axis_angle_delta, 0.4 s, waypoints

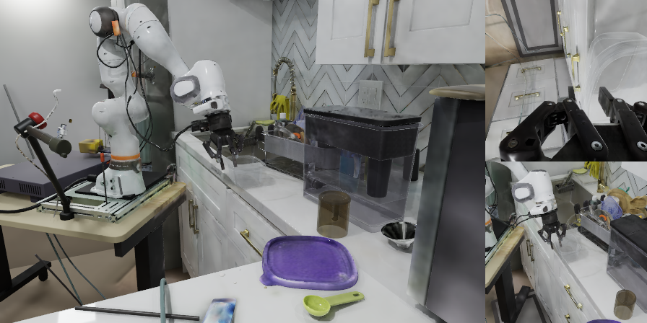R 498 -195 61, 28 -26 -92, 85 51 12, 37. Camera 806 -1202 368, -24 93 -27, 97 25 0

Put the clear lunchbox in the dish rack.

position: 0.2 -0.1 -0.1; rotation: -0.31 0.35 -0.88 0.1; gripper: 3.3
